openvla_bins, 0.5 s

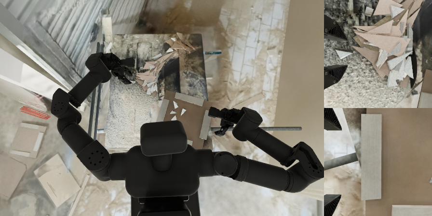R 329 91 1150, -16 25 96, 28 -92 28, 108. L -203 -184 1222, 36 30 89, -3 95 -31, 48. Camera 1164, -1 -30 -95

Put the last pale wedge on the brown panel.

128 128 128 128 128 128 255 129 136 155 128 127 126 110
